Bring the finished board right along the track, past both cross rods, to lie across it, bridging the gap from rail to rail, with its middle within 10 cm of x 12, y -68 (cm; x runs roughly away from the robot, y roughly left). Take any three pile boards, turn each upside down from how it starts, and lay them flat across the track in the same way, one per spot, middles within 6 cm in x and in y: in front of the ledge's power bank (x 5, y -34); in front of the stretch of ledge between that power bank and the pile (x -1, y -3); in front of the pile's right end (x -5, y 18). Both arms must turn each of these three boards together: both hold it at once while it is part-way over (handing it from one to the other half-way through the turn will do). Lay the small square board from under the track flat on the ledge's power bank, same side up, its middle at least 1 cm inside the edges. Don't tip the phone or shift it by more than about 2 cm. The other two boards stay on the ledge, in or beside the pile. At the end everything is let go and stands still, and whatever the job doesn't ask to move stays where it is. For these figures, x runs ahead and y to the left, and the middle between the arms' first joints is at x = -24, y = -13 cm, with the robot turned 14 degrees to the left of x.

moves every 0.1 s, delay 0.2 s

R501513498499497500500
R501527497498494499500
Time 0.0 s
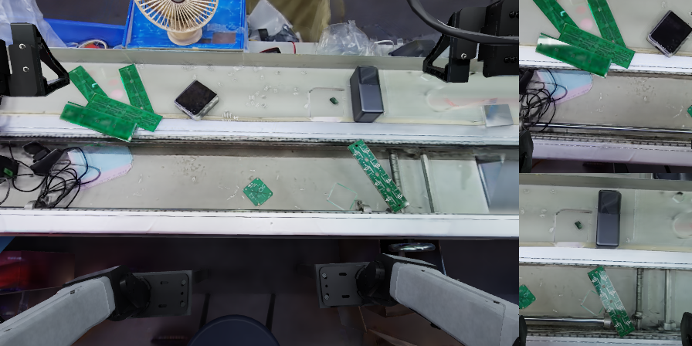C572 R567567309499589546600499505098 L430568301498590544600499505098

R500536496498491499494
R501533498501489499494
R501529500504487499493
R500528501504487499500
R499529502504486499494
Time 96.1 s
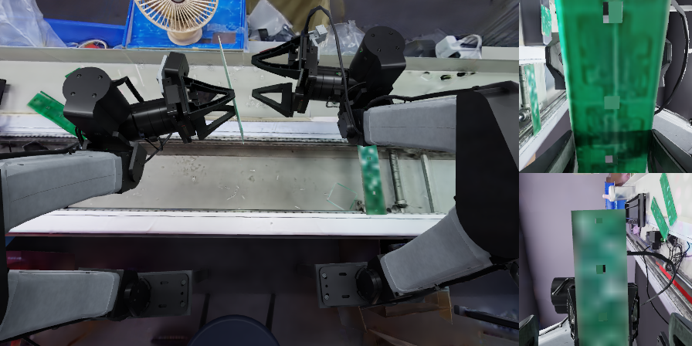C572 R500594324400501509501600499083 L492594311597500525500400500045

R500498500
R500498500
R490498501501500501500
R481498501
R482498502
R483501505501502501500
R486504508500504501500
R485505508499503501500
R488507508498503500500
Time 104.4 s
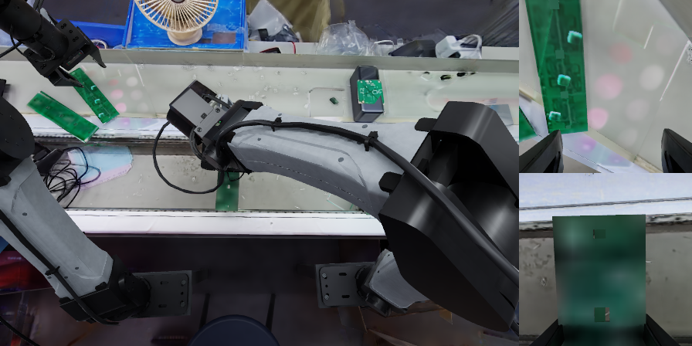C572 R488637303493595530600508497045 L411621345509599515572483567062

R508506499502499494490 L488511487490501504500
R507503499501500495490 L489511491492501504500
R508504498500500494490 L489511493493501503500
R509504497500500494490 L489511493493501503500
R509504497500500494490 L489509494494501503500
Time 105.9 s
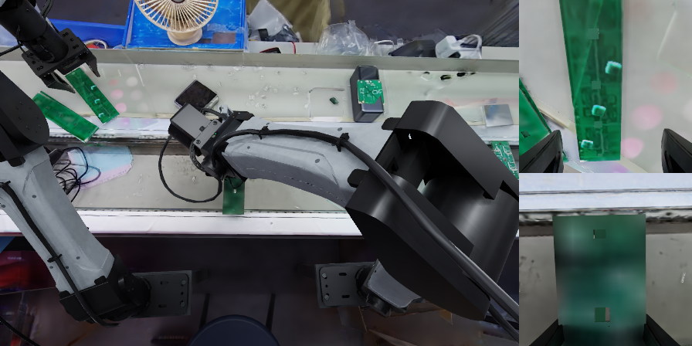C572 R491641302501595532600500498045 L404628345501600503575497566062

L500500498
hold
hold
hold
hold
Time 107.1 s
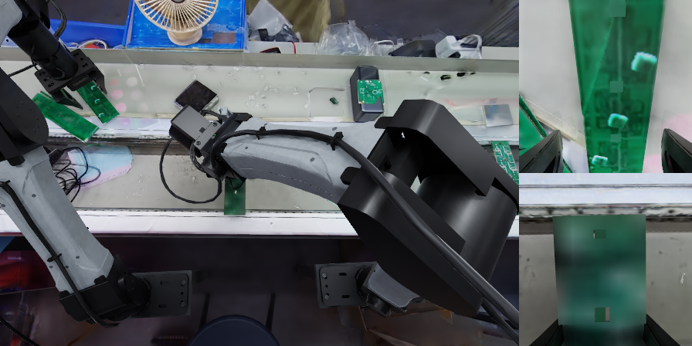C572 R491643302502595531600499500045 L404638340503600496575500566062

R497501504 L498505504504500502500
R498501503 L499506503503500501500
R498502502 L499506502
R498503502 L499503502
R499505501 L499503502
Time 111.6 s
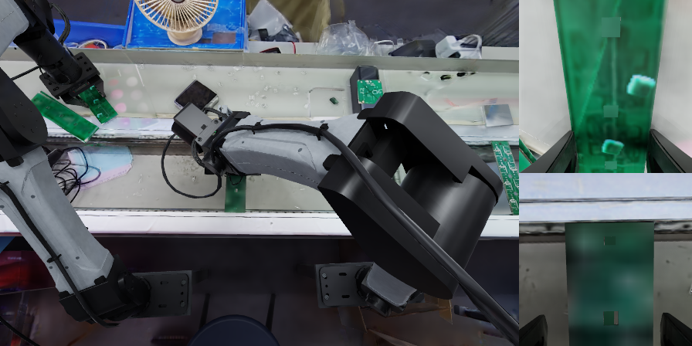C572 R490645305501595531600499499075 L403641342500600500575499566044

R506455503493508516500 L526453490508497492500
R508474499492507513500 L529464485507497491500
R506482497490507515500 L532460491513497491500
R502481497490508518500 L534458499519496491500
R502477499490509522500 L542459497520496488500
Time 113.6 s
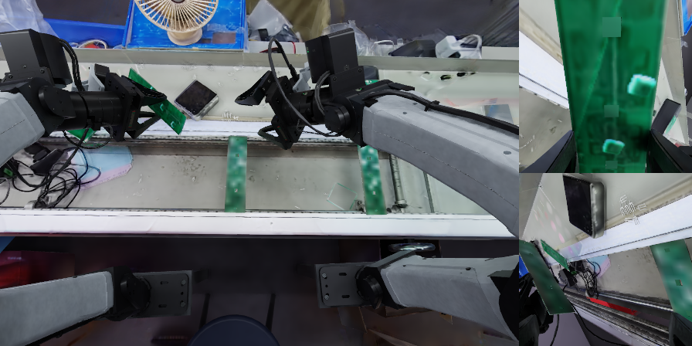C572 R498614317423560524549578461083 L455615322557565550541425552044

R496459505516490530500 L546451497526513478500
R497462504517488528500 L545450496526515478500
R499466503517485525500 L544449495526517479500
R500465501519484523500 L542449493525519480500
R499469497517486517500 L530455496522515485500
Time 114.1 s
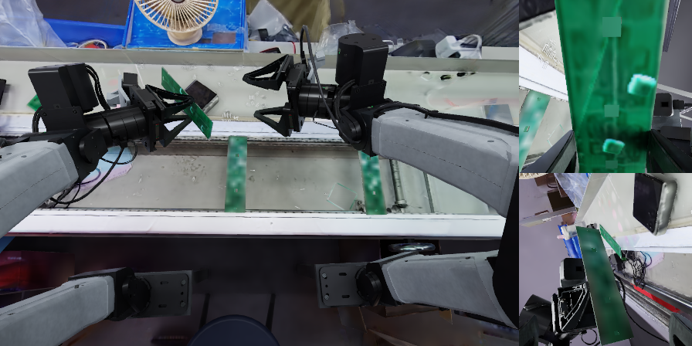C572 R499604322408528526521594473083 L472610318576539552524409534044

R499471494517486514500 L527460495519515487500
R500473493516486511500 L525464494518515489500
R502476495516487510500 L526466492517515490500
R502479495513489507500 L519470492515512492500
R501481494511492505500 L516472492514511493500
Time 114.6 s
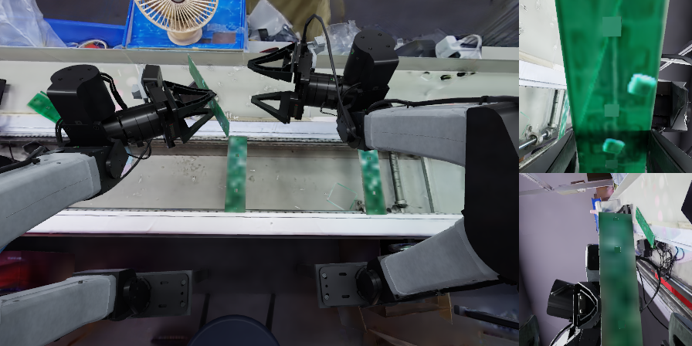C572 R499598324402507516506599489083 L483603316588517543510402518044

R500484493508494503500 L514473493514511494500
R500489495506496502500 L515476493513511495500
R500492496504497501500 L514477492512510496500
R500493497504498501500 L513476492512509496500
R500494498503499501500 L512477493512509496500
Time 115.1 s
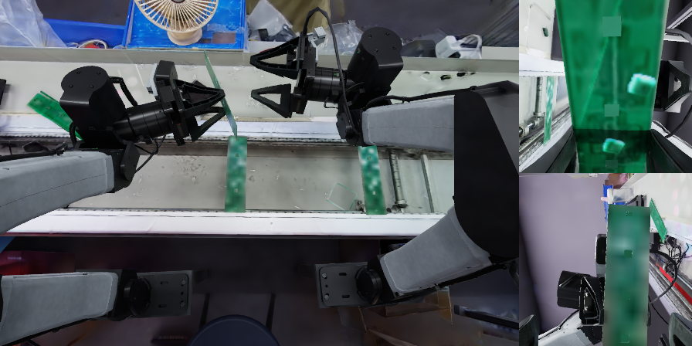C572 R499595324401502510501600497083 L488600315593508535504401512044

R500496498 L512478493512509496500
R500497499 L510480495511507497500
L507480496511505498500
L505480497510504499500
L504482497509503499500
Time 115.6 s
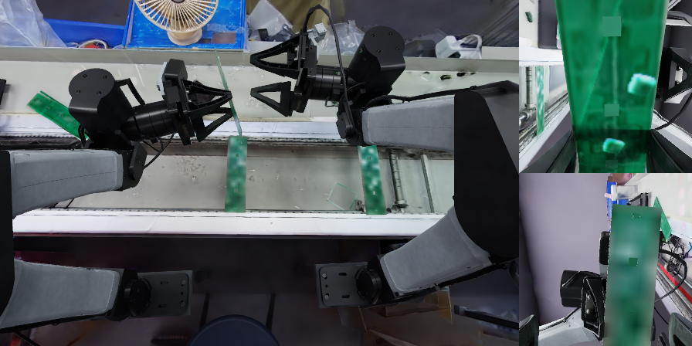C572 R499593323400500509500600500083 L491598313596503528500400508044

L504483498509503500500
L503483498509502500500
L503485499508502500500
L502486500508501500500
L501488500506501500500
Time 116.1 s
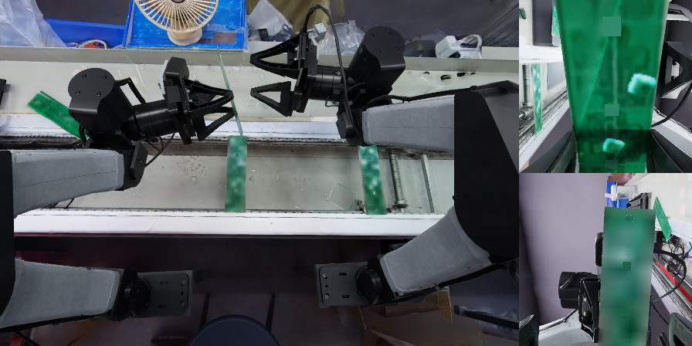C572 R499593323400500509500600500083 L492597313596501526500400506044

L500493500504500500500
L500497500
hold
hold
hold
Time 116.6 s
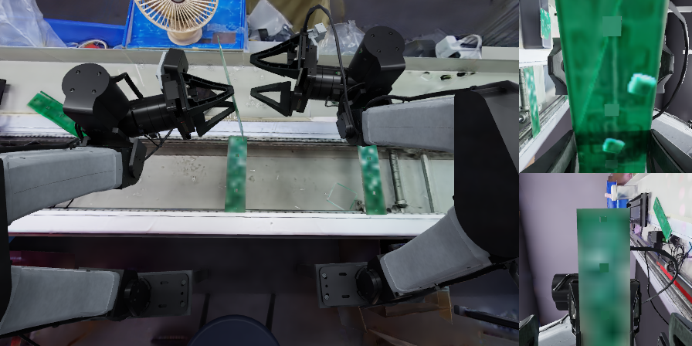C572 R499593323400500509500600500083 L492593313597500525500400500044

R490500501
R481500502
R482500503
R479499505501501500500
R481500508
R481501509
R484503508
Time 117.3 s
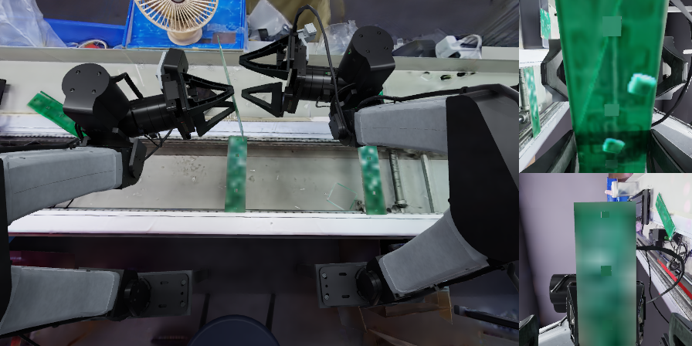C572 R494592322400500508500600500083 L492593313597500525500400499044

R487505509
R488506509
R487506508
R486506507
R486506507
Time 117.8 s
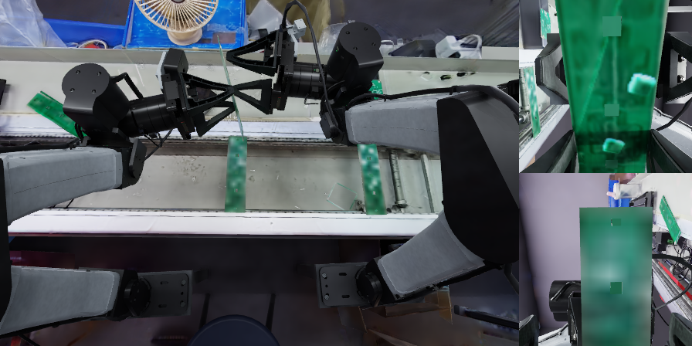C572 R490591323400500508500600501083 L492593313597500525500400499044

R488506508
R491506507
R494507507
R495507506
R495507506
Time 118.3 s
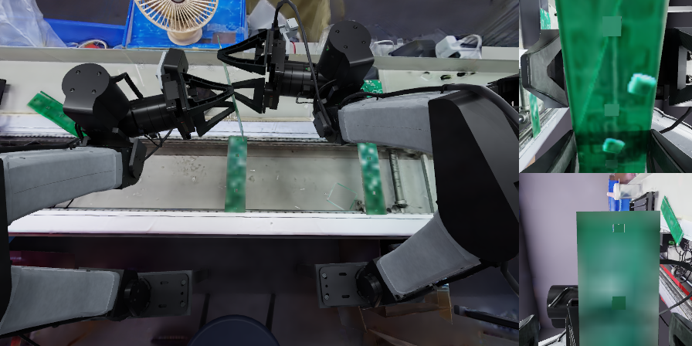C572 R487591324400500508500600501083 L492593313597500525500400499044

R495506505501501500460
R496505504500500500460
R498502502501500500469
R499498501502500501489
R499497501502500501490
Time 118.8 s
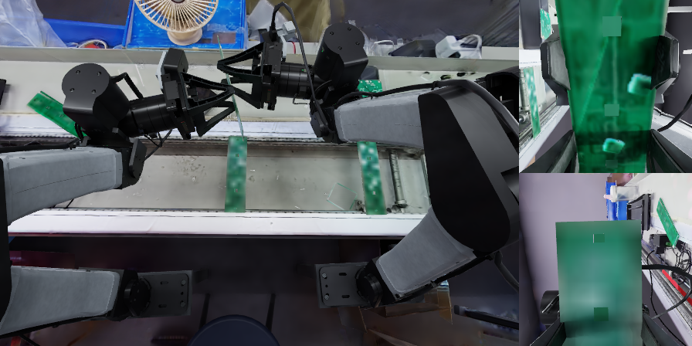C572 R486593325400501509501600499044 L492593313597500525500400499044

R499497501502500501491
R500498501
R500497500
R500498500
R500498500
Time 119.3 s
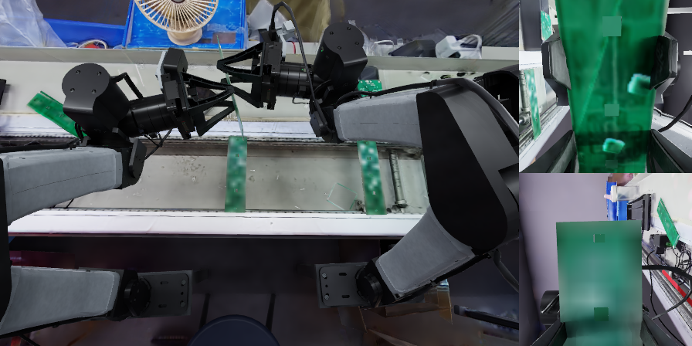C572 R486594325400501509501600500043 L492593313597500526500400499044

R500498500
hold
hold
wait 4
L500501499499501500518
L500501499499501500518
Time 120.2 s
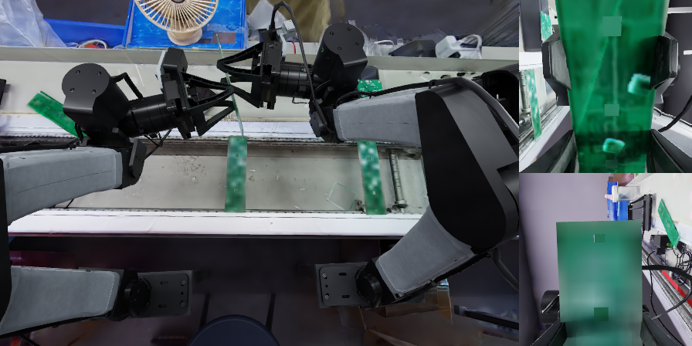C572 R486593325400500509500600501043 L492593313597500526500400498044

L500501499500500500512
R501504500497500499490
R501504499497499498490
R501504499497499498490
R508507497493501496490 L489499502505493504500
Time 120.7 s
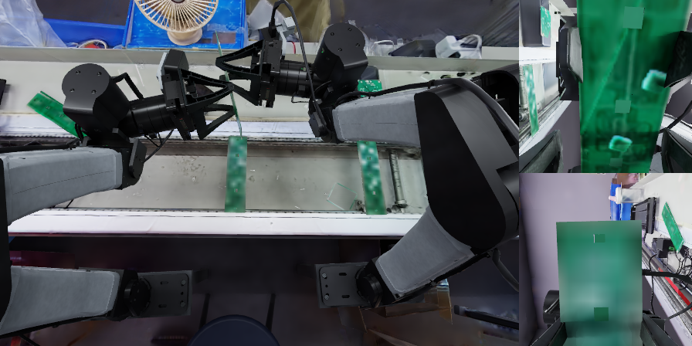C572 R485592325400499510499600504043 L492593312597500525499400501062

R514508494490502494490 L478499502508486507500
R507511490485504491490 L468497502510481511500
R497514487482506488490 L462497505511478513500
R488521487480507483490 L461502507508478516506
R482527486479507480490 L461509506505478517506
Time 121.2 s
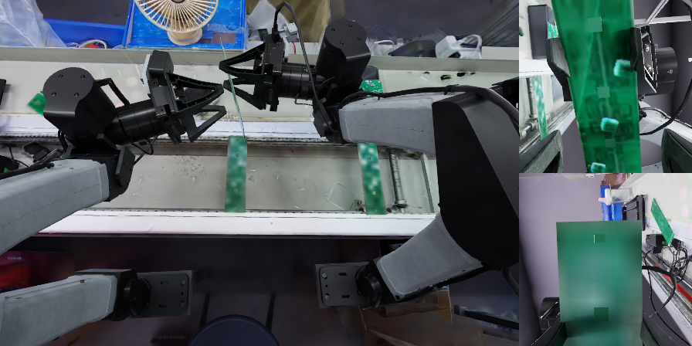C572 R487594324401505512504600493043 L487591311594503535505400494062

R481529488480506476490 L460512505502479518505
R483527490483506475490 L459512504501479519500
R484526490486505473490 L458510504500480521500
R485528487487504471490 L457506505500481522500
R486528486489502470490 L455502505499482523505
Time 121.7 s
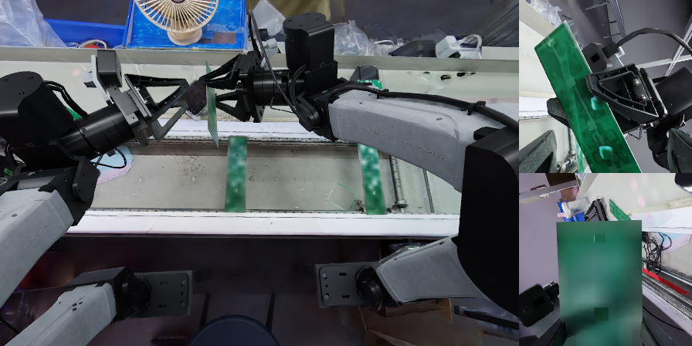C572 R478601321406531514526592470043 L471591312579516560527404489069

R487532485491501469490 L454502503498482524505
R488539485492500467490 L453503501496483524505
R490545483492499466490 L452502500495484524500
R491543483495498465490 L451502500493485524500
R492539484498497466490 L451501499492486524500
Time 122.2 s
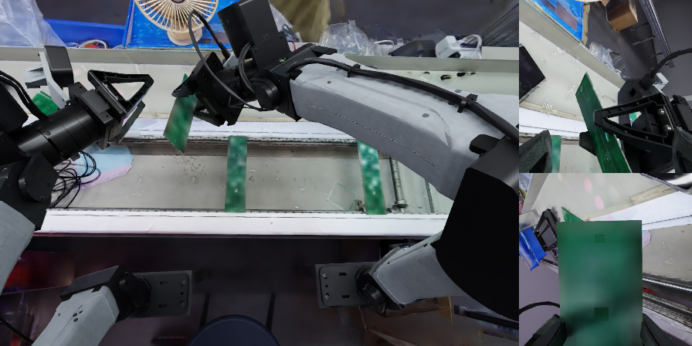C572 R467605317421560511553577464043 L455591314556534575553415500075

R492536484501495467490 L451501498491488523505
R493536484502495467490 L451502497490488522505
R495536484504494467490 L451503497488489521505
R496536485506494467490 L451501496488490521500
R497534486508493468490 L450500497487491520500
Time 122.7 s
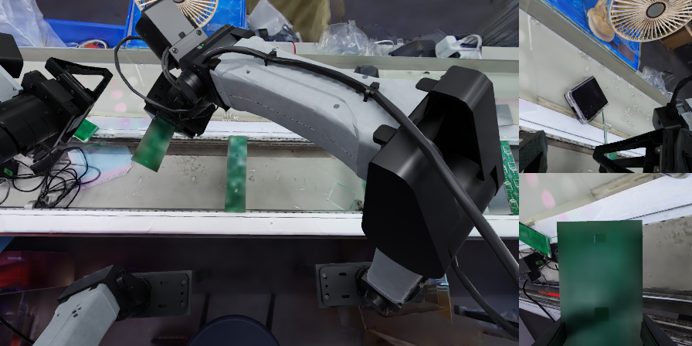C572 R457614312443582508577556469043 L438590314533551580570430515080

R497533487509493468490 L450500496487491519500
R497532488511492469490 L450500495486492518506
R498532488512492469490 L451499494486492518506
R499533489513492470490 L450498494485493517505
R499534489514492470490 L452497495486493516500
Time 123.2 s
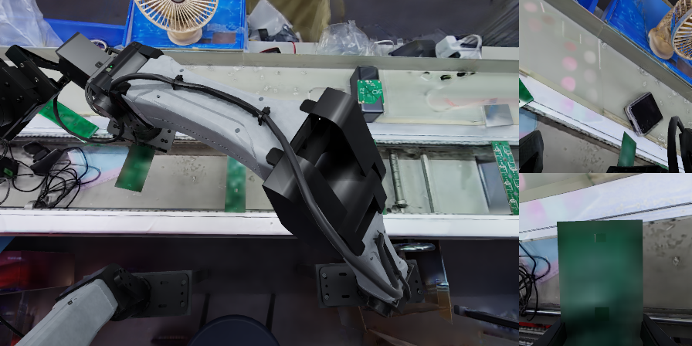C572 R446624307472595516594531485043 L418590314508568573581453535087

R501544484512492473490 L455494499487495515500
R503552478508492476490 L457492500487496514500
R512540486504495482490 L468496496489497511500
R516523502503499488490 L467498493489496510505
R518509510503501492490 L470499492489496509505
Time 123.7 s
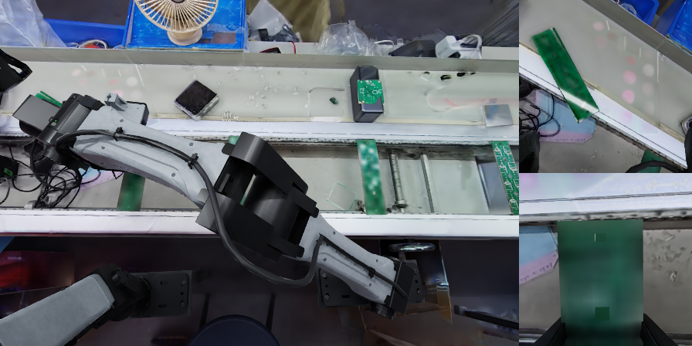C572 R439637301492595529600509499043 L401589314490579560584475547090

R516506508502501493490 L468497494489496509500
R515507505501501493490 L475497495492497507500
R514507503500501494490 L479498494493498505500
R513507502500501494490 L481498494493498505500
R511507501499500495490 L480497496494498505500
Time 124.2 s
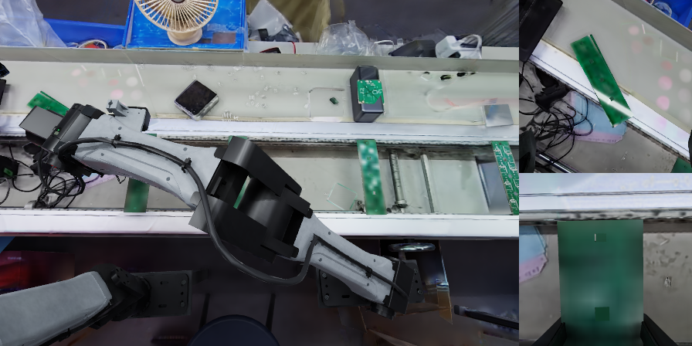C572 R440639302496595532600505500043 L392589313480584551584488552095

R508506499499500496490 L482498496494498504500
R504505498 L484498496494498504500
R502504498 L484497496495498504500
R500503499 L484497496495498504500
R499503499 L485498496495498503500
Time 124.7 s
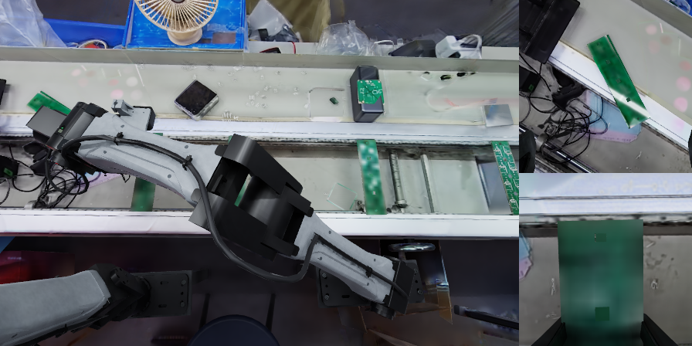C572 R443640303500595532600500499043 L387588313476586546584494553095

R498502499 L488498497496498503500
R498500500 L491499497497498502500
R498498500 L493498497
R498497500 L494498497
R498498500 L494498498
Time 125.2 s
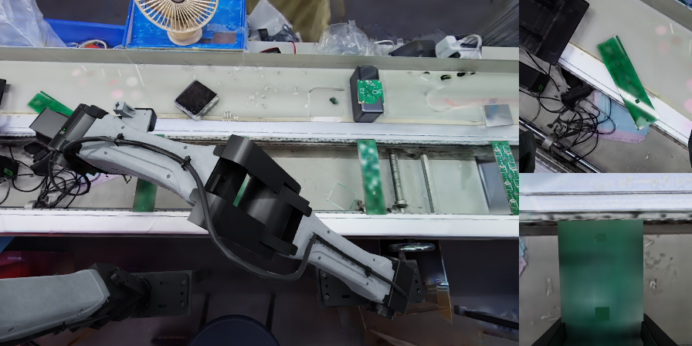C572 R444641303501595531600499499043 L384588313474586544584498554095

R498498500 L494498498
R498498500 L494498498
R499498500 L496499498
R499498500 L498500499
R499498500
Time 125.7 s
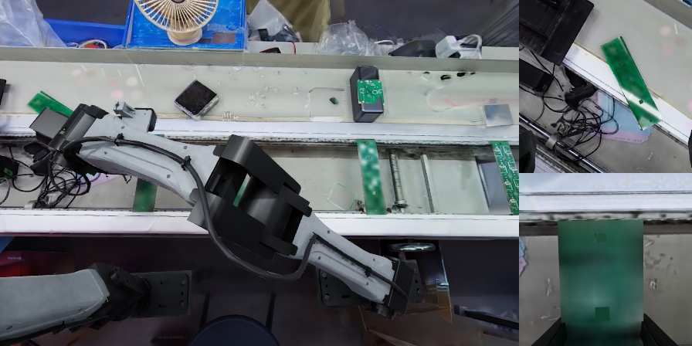C572 R444641303501595531600499499043 L383588312473587542583499555095

R499498500
R499498500
R499498500
R499498500
R499498500
R499498500
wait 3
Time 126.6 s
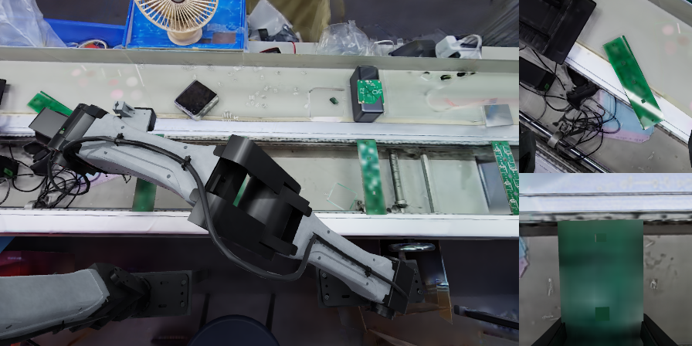C572 R443641303501595531600500499043 L383588312473587542583499555095

hold
R500502503
R500503506
R500503505
R501504504
R502506503
R501509502
R501511501
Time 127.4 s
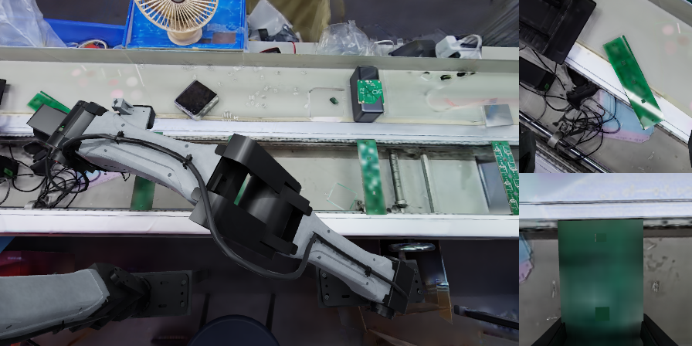C572 R443640304500595532600501499043 L383588312473587542583499555095

R501512502
R501514502
R501515502
R502517501
R502516501
R503516501
R504514501
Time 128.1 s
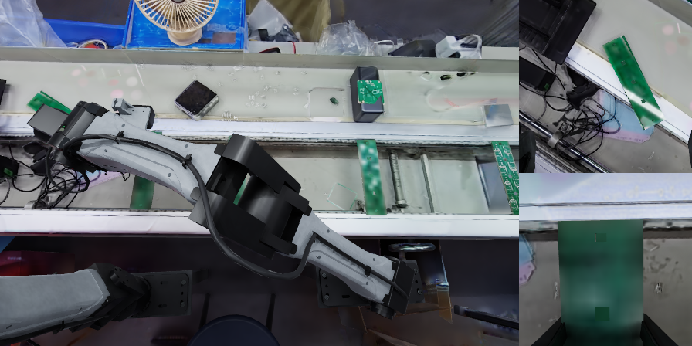C572 R442640304499595532600502499043 L383588312473587542583499555095

R504514501
R504513500
R504513500
R504512500
R502508500
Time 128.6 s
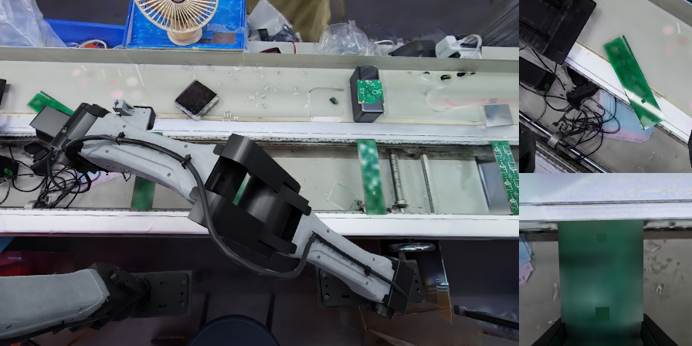C572 R442642304499595532600501499043 L383588312473587542583499555095

R501504500
hold
hold
hold
R500500502
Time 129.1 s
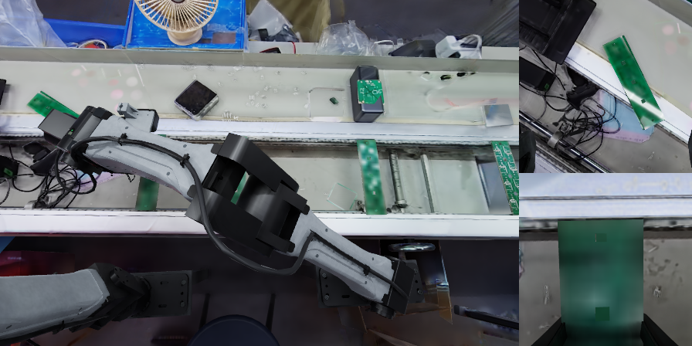C572 R443644304501595531600500499043 L383588312473587542583499555095

R500500505
R500500504
R499500504
R498500503
R498500503
R497499503
R497498503
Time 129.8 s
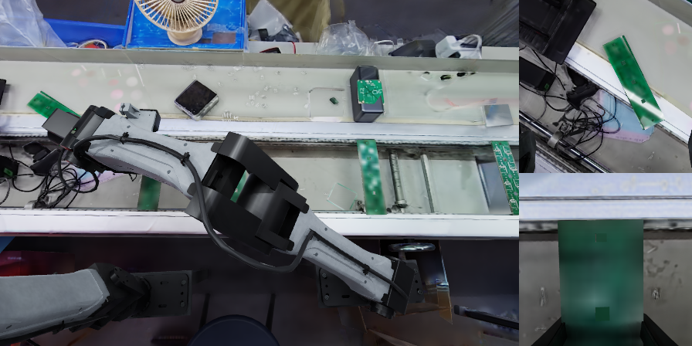C572 R444646305501595530600499500043 L383588312473587542583499555095

R497498503501500501519
R497498503501500501519
R497498502501500501514
R497498502
R498497502
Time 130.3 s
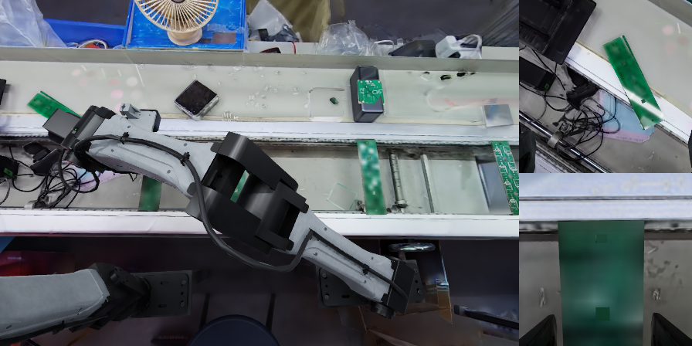C572 R444646305501595530600499500060 L383588312473587542583499555095

R499497501
R500489500501500500511
R501481500501500500511
R502468500501500500514
R504459499500500499509
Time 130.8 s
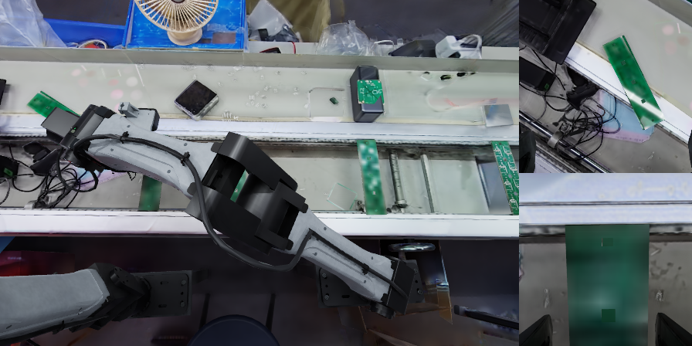C572 R443645305500595531600500500066 L383588312473587542583499555095

R516453497503500499507
R527453495505501498500
R543457493509501496500
R545447497514501500500
R529453501513500503500
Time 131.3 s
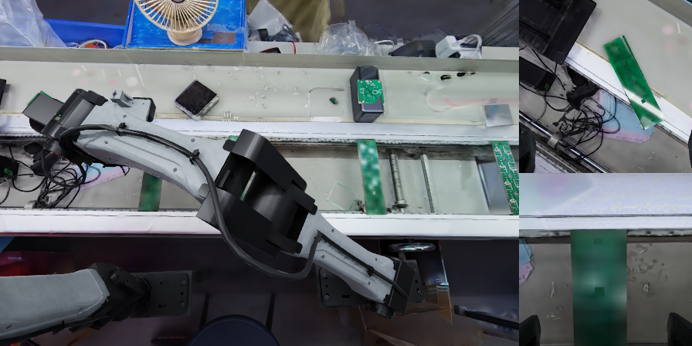C572 R447635304502595532600498500081 L383588312473587542583499555095

R510463505511500505500
R497478506508500505500
R500490503504500502500
R502492501
R503492500
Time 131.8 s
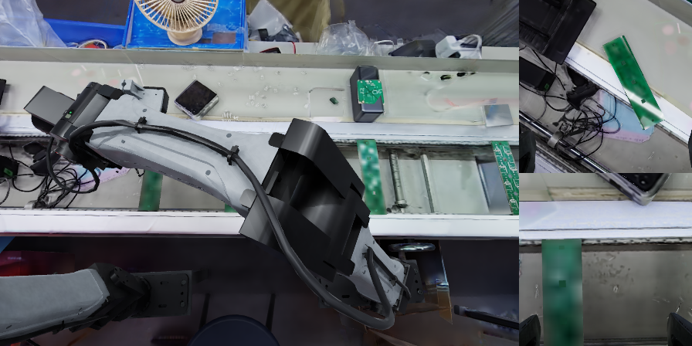C572 R455624304501591541600500499081 L383588312473587542583499555095

R503492499
R502491499
R501490500
R500492501
R500496500
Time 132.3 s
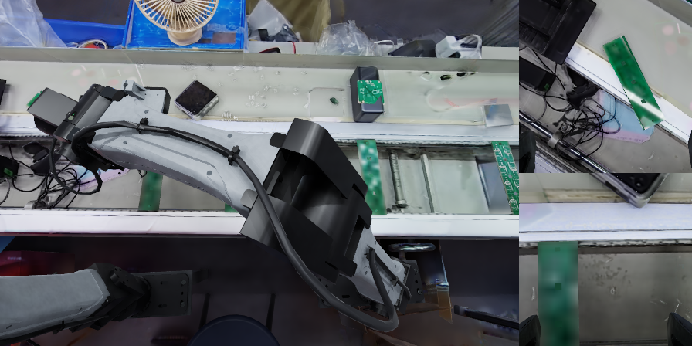C572 R456623305502591542600499499081 L383588312473587542583499555095

hold
R500503499
R500502500
hold
hold
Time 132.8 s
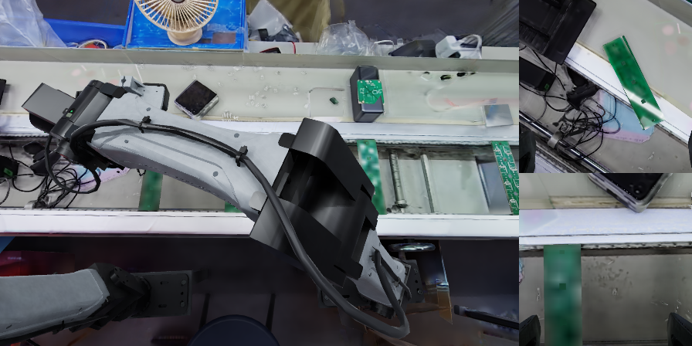C572 R456621305500590543600500499081 L383588312473587542583499555095

hold
hold
hold
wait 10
R500502499
R500502500
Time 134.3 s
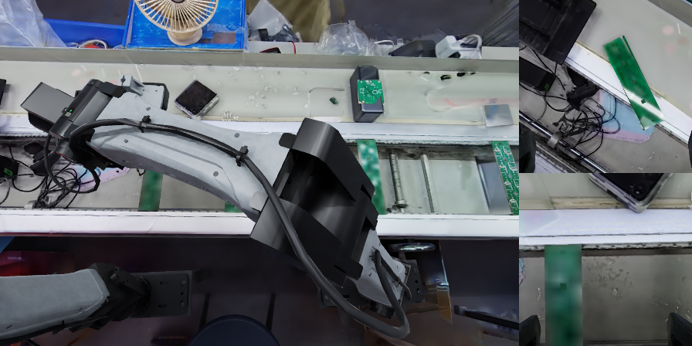C572 R456621305500590543600501499081 L383588312473587542583499555095

done
